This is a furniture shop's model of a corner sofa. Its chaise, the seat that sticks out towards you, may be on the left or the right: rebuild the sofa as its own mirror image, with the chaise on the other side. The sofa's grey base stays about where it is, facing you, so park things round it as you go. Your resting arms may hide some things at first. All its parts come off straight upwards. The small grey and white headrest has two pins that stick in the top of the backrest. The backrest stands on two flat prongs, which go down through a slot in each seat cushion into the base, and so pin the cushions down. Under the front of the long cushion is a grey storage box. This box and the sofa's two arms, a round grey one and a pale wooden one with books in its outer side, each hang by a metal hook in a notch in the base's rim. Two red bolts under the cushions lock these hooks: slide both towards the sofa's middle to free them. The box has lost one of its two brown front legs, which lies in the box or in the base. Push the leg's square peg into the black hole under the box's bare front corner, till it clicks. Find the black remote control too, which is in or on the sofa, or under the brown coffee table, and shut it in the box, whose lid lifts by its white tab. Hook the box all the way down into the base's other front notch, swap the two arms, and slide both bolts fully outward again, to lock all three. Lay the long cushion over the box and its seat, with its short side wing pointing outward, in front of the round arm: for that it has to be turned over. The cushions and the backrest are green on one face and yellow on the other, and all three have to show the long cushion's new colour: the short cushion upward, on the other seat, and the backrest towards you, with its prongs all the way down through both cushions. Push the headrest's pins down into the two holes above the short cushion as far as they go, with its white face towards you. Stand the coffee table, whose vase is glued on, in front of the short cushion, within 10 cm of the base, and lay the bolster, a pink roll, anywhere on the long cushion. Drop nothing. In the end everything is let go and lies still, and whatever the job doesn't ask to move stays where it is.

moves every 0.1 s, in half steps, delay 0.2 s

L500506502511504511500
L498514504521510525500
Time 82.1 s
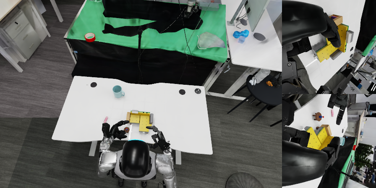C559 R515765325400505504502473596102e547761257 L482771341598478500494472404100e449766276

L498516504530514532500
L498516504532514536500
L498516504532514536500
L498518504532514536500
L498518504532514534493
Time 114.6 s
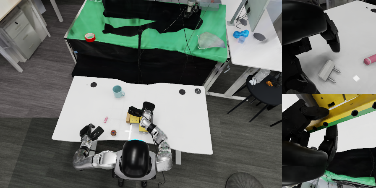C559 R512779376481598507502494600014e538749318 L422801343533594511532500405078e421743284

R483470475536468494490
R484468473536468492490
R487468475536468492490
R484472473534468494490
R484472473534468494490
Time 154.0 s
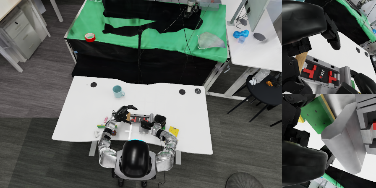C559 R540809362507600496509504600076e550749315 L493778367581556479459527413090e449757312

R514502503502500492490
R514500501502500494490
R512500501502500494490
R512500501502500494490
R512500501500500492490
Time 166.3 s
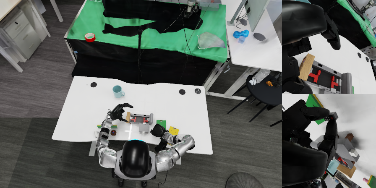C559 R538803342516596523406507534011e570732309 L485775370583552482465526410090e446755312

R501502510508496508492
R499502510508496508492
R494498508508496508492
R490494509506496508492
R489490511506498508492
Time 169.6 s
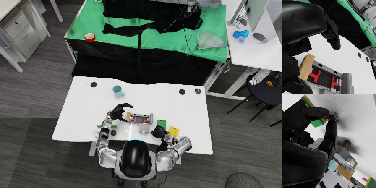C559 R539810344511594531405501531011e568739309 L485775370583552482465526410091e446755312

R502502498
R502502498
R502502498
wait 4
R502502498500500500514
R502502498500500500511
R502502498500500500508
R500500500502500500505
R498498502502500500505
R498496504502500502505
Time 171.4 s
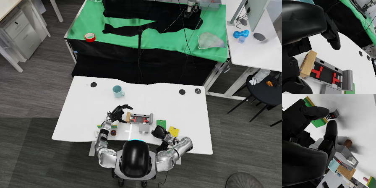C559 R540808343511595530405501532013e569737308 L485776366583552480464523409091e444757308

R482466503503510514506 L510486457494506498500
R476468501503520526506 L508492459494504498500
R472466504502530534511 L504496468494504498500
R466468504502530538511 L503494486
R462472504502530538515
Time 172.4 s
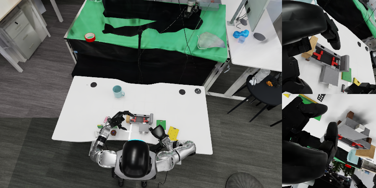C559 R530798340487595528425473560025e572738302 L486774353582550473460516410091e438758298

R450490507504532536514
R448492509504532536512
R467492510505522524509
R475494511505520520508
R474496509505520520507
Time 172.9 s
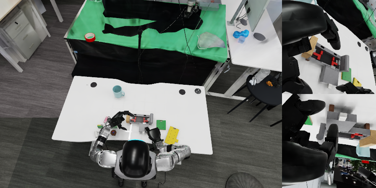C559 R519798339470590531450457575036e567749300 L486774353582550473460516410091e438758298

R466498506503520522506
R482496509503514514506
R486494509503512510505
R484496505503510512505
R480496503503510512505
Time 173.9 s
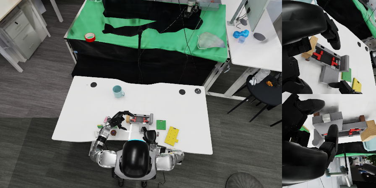C559 R510800340461584538475450583038e559758296 L486774353582550473460516410091e438758298

R496492502502500504505
R494492500502500504505
R496492500502500504505
R494492500502500504505
R494492500502500504505
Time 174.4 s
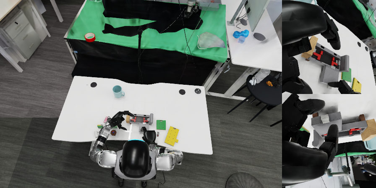C559 R510801340460583539477450583038e558759295 L486774353582550473460516410091e438758298

R496494500502500502505
R496496500502500500505
R498498500502500500505
R500500502500500500505
R500500500500498500505
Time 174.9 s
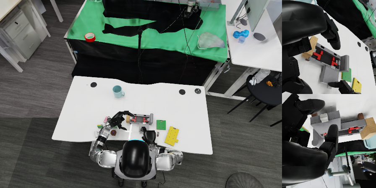C559 R509800340459582540478449583038e558759295 L486774353582550473460516410091e438758298

R500500500500500500505
R500500500500500500505
R500500500500500500505
R500500500500500500505
R500508508500500500505
R501518514500500498505
R505522522500500498505
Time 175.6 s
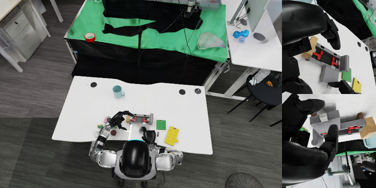C559 R509800340459582540478448583038e558759295 L486774353582550473460516410091e438758298

R506522528500500500505
R506514530500500500505
R506510528500502500505
R507504520498502498505
R509502516498502498505
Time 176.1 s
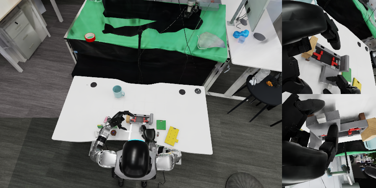C559 R509803345458581541478447582038e556760297 L486774353582550473460516410091e438758298

R506494508498502500500
R504486504
R502478502500502502500
R496470500
R496468502500500504496
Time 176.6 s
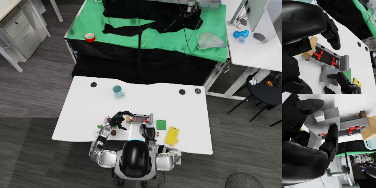C559 R509802346458581540478448582039e556759298 L486774353582550473460516410091e438758298

R498464504
R499458510502500502494
R497452514502500502495
R493448524496502500493
R492448531490504501495
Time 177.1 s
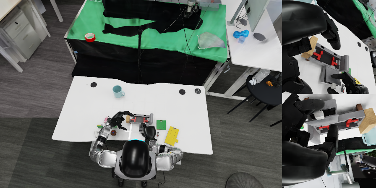C559 R508795347457581540478447582038e558757299 L486774353582550473460516410091e438758298

R500460530478508495494
R510472528469510492495
R514482527465512490494
R518486529463514490495
R520490531461516488494
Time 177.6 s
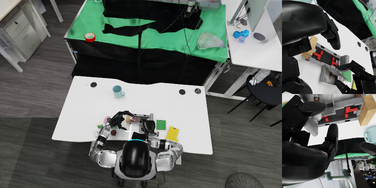C559 R508786352461587531479459589031e558753306 L486774353582550473460516410091e438758298

R522492531461516488495
R524496531461518488495
R526498531459518490500
R522500529459518492500
R522502529459516492500
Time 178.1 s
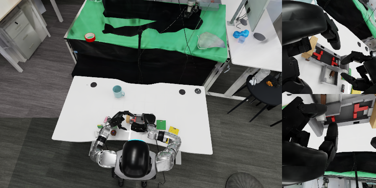C559 R511785358472596508484488598024e555746315 L486774353582550473460516410091e438758298

R518504527462514494500
R515504525464514496500
R509504518468510500500
R505502514472508502500
R500500508476504503500
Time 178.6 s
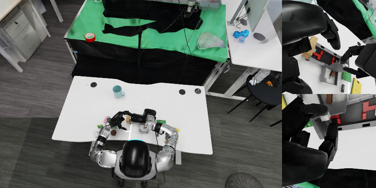C559 R514786362476595482493517598024e550739322 L486774353582550473460516410091e438758298

R494496504476500505500
R496484504486500505509
R498472506494502504509
R500454506500502502509
R500438508502502502508
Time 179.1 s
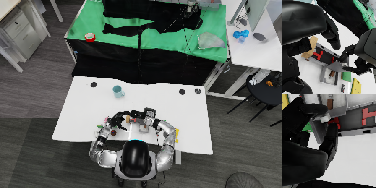C559 R513786362475590465493534594024e546735325 L486774353582550473460516410091e438758298

R498450508502502502507
R496472506502504504506
R498486508502504502506
R499486510502504504506
R501488510502504502506
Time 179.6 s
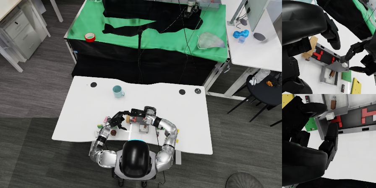C559 R513780362475590465492534594026e548731325 L486774353582550473460516410091e438758298

R501488510502504502505
R500490508502502502505
R500492506502502502505
R500496504500500500505
R500496502500500500505
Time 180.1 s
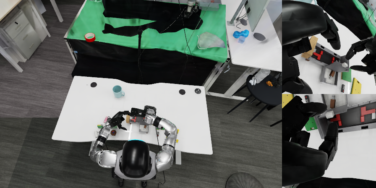C559 R513779363474590466493534594027e547731326 L486774353582550473460516410091e438758298

R500500502500500500505
R500502498500500500505
R500502498500500500505
R513488487502496506505 L508508502514506505500
R529474474503492510505 L516514501529514510500
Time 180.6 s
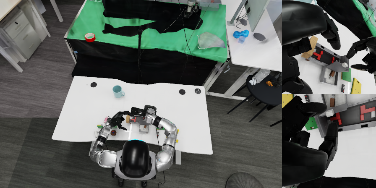C559 R513778363473590466493533594027e549730325 L486774353582550473460516410091e438758299

R538470456503488518505 L518516501535516514500
R535474442503486522505 L518512499533516512500
R532478436503486524505 L516510499531514510500
R528478436503486526505 L516508499529514510491
R528482436503488526505 L516510497529514510491
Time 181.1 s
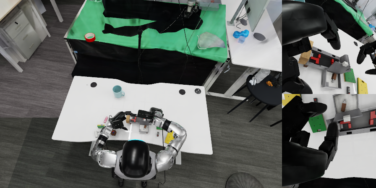C559 R523775356467588466488532594027e562729318 L488776354576561477451529418091e439758300

R528484436503488526505 L518508497529514510494
R523482443503490526505 L520510495533518512489
R521482449503492524505 L522510495537520514491
R506486470503494518505 L524512495539520516486
R495488488503496510505 L524512493541520516489
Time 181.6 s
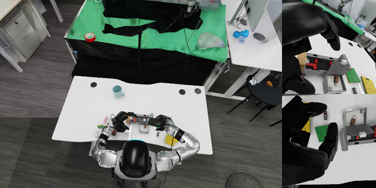C559 R533773342455582464479529593027e576727302 L491777353568572484440542432082e440758302

R492494498502498506505 L524512493541520516485
R498498498500500502505 L524510493541522518489
R500500500500500502505 L524510493539522518486
R500500498500500502505 L524510491539520518490
R500500498500500502505 L526512491539520516486
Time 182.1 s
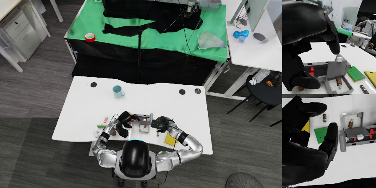C559 R533771339451580465476526593027e578725297 L496779353556583499426550456063e441757305

R502500500500502500505 L528510490541522516489
R500500500500500500505 L526510493541522518485
R500500500500500500505 L526510493541522518489
R500500500500500500505 L526510495541520516486
R500500500500500500505 L526512497541520516490
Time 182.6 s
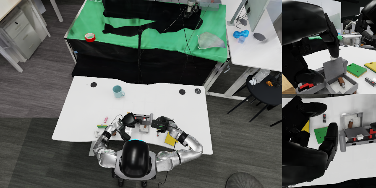C559 R533771339451580465476526594027e578725297 L500782351546587518414548483043e442757307

R500500500500500500505 L526512499541520518489
R500502500500500500505 L526512501541520518493
R500502500498500500505 L526514503539520518500
R500500500500500500505 L528518502539520518500
R500500500500500500505 L528520504539520518500
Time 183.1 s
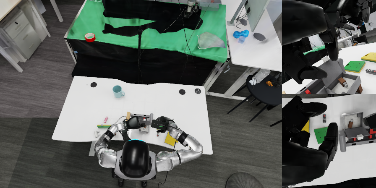C559 R533771339451580465476526593027e578725297 L505785350538585538408537510028e444756309

R500500500500500500505 L526524505539520518500
R500500500500500500505 L523524509539520518500
R500500500500500500505 L521524509535518518500
R500500500500500500505 L516518507527512515500
R500500500500500500505 L512516505519510511500
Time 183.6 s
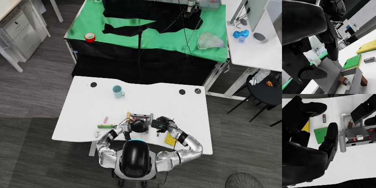C559 R533771339450579465476526593027e578726297 L510789352534576556407517532027e448756312

R500500500500500500505 L512512505516508507500
R500500500500500500505 L512514507514508507500
R500500500500500500505 L514514507514508505500e509484522
R500500500500500500505 L512514507514508507500e509482526
R500500500500500500505 L510510503510504503500
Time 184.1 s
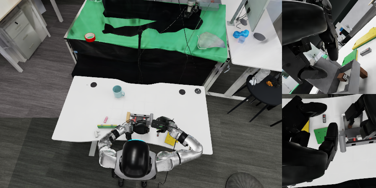C559 R533771339450579465476526593027e578726297 L512792353532569564409504541027e450756314

R500500500500500500505 L504510500
R502500500500500500505 L504502500
R500500500500500500505
R500500500500500500505
R500500500500500500505
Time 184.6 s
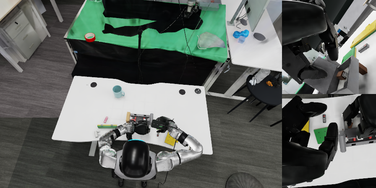C559 R533771339450579465476526593027e578725297 L513794354532567568410499543027e451754316

R500500500500500500505
R500500500500500500505
R500500500500500500505
R500500500500500500505 L502512502
R500500500500500500505 L502524502
R500500500500500500505 L500530500498502500500
R500500500500500500505 L494524500
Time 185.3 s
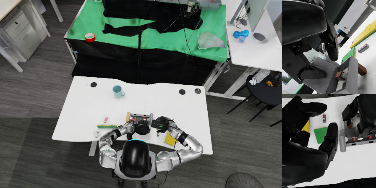C559 R533771339450579465476526593027e578725297 L514795354532566567410500543027e452754316

R500500500500500500505 L496520498e507494510
R500500500500500500505 L498518498e507492510
R500500500500500500505 L500520498
R500500500500500500505 L496522498
R500500500500500500505 L498520500
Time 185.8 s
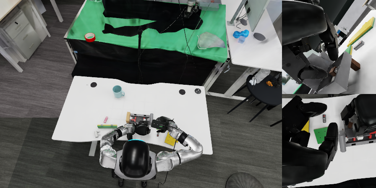C559 R533771339450579465476526593027e578725297 L514799354533567567410500544027e455754317

R500500500500500500505 L496516500
R500500500500500500505 L496512498500500500475
R500500500500500500505 L496510496500500502475
R500500500500500500505 L500506496500500502484
R500500500500500500505 L498504496500500502493
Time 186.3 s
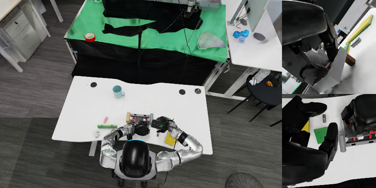C559 R533771339450579465476526593027e578725297 L514802354533567567410501543015e457755317

R500500500500500500505 L498504496500500502493
R500500500500500500505 L500504496500500500493
R500500500500500500505 L498504498
R500500500500500500505 L498504498
R500500500500500500505 L496504500
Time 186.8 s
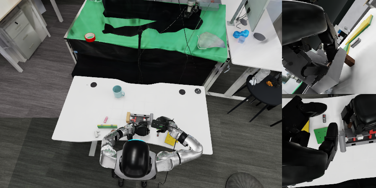C559 R533771339450579465476526593027e578725297 L514802354533566567410501544011e457755317

R500500500500500500505 L498504500e500494506
R500500500500500500505
R500500500500500500505
R500500500500500500505
R500500500500500500505
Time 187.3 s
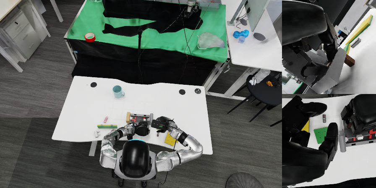C559 R533771339450579465476526593027e578725297 L514802354534565568410501544011e457754317

R500500500500500500505
R500500500500500500505
R500500500500500500505
R500500500500500500505 L500492498500502500493
R500500500500500500505 L504484498500504498493
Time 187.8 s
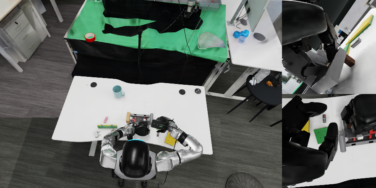C559 R533771339450579465476526593027e578725297 L514802354534566568410501543011e457754318

R500500500500500500505 L508476498502504494493
R500500500500500500505 L512470501504504492493
R500500500500500500505 L506456502502498492493
R500500500500500500505 L498446502496490496493
R500500500500500500505 L494448494485480491493
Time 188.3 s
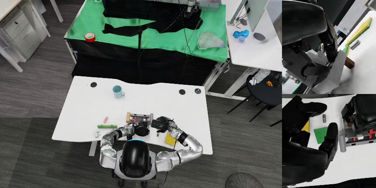C559 R533771339450579465476526593027e578725297 L514801353534567566411501545011e456754318

R500500500500500500505 L495454484477476483493
R500500500500500500505 L491460482473470478493
R500500500500500500505 L489462485473468478493
R500500500500500500505 L491464488475468477493
R500500500500500500505 L490464493475466477493
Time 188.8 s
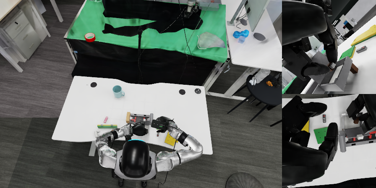C559 R533771339450579465476526593027e578725297 L509796349525576559404510527011e446753315

R500500500500500500505 L488466495477466477493
R500500500500500500505 L488468497477464477493
R500500500500500500505 L488472499477464477493
R500500500500500500505 L488474499477464477493
R500500500500500500505 L486476499477464479493
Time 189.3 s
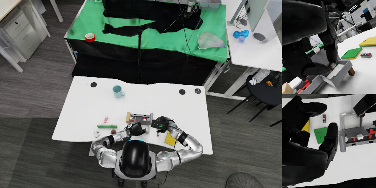C559 R533771339450579465476526593027e578725297 L505793345521586546403524498011e441755308

R500500500500500500505 L486478501477464479493
R500500500500500500505 L486480503477462479493
R500500500500500500505 L486484503477462479493
R500500500500500500505 L488486503479462479493
R500500500500500500505 L490486505479464479493
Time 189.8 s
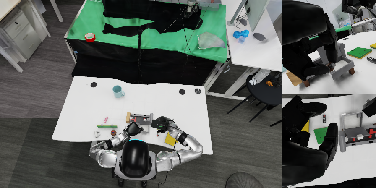C559 R533771339450579465476526593027e578725297 L501793342521593532411531467011e438758301

R500500500500500500505 L490488505479464479493
R500500500500500500505 L490490505477464481493
R500500500500500500505 L490494505477462481493
R500500500500500500505 L490494507477462481493
R500500500500500500505 L490498507477462481493
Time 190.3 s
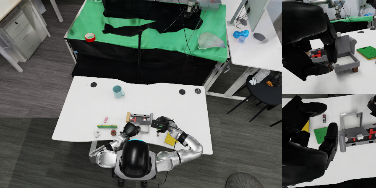C559 R533771339450579465476526593027e578725297 L497794341525595518428531438011e439760294

R500500500500500500505 L490500507479462481493
R500500500500500500505 L490502507479462481493
R500500500500500500505 L492504506477462481493
R500500500500500500505 L492506508477464483493
R500500500500500500505 L492510508477464483493
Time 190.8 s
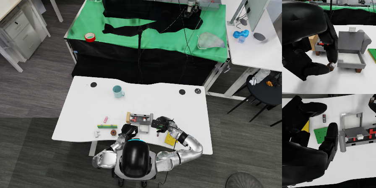C559 R533771339450579465476526593027e578725297 L496796340533594507449524417011e442763289

R500500500500500500505 L492512508475464483493
R500500500500500500505 L494512506477464483493
R500500500500500500505 L494506506485474489493
R500500500500500500505 L494508506490480493493
R500500500500500500505 L496508508490482493493
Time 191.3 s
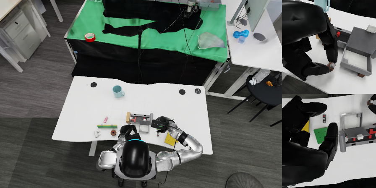C559 R533771339450579465476526593027e578725297 L495800340546589497477509403011e448766286

R500500500500500500505 L498510506487478491493
R500500500500500500505 L496508506490480493493
R500500500500500500505 L498502504496488496493
R500500500500500500505 L498498504
R500500500500500500505 L500496502
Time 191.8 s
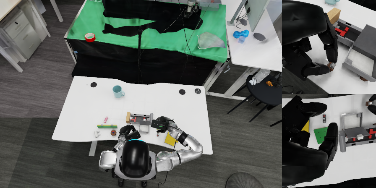C559 R533771339450579465476526593027e578725297 L494802341552585494490499401011e452767285

R500500500500500500505 L500494502
R500500500500500500505 L502494504
R500500500500500500505 L502492504
R500500500500500500505 L502494504
R500500500500500500505 L502494502
R500500500500500500505
R500500500500500500505
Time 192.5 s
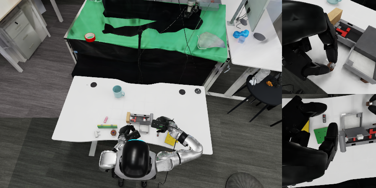C559 R533771339450579465476526593027e578725297 L494802341552585495492499400011e452767285

R500500500500500500505
R500500500500500500505
R500500500500500500505 L500510500502500500493
R500500500500500500505 L500518502502500498493
R500500500500500500505 L500522500502500496493
R500500500500500500505 L500520498
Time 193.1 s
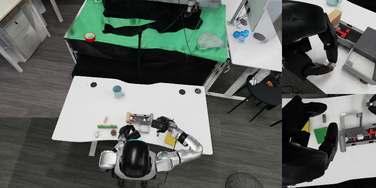C559 R533771339450579465476526593027e578725297 L494803341552585497492501400011e452767285

R500500500500500500505 L500518498
R500500500500500500505 L500520498
R500500500500500500505 L500520498
R500500500500500500505 L500514498
R500500500500500500505 L500508500
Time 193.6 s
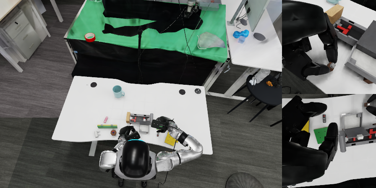C559 R533771339450579465476526593027e578725297 L494807341553585498492502400011e453767285

R500500500500500500505
R500500500500500500505
R500500500500500500505
R500500500500500500505
R500500500500500500505
